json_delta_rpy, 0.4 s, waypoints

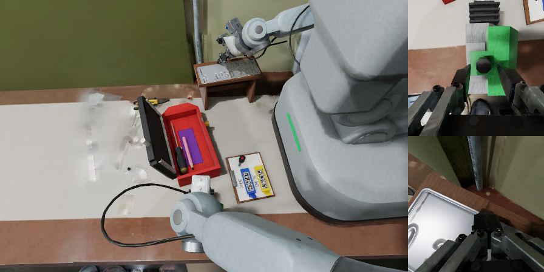R 250 -427 179, 35 -48 -80, -81 -59 0, 0. L 379 250 166, -2 -25 -97, -99 12 -1, 37. Camera 379 439 911, -3 -54 -84, -100 8 -1

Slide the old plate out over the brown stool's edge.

{"right": {"position": {"x": -2.6, "y": 30.7, "z": -1.2}, "rotation": {"roll": 0.6, "pitch": 0.0, "yaw": 0.2}}, "left": {"position": {"x": -19.8, "y": -44.3, "z": 59.4}, "rotation": {"roll": -4.9, "pitch": -10.7, "yaw": -9.6}}}
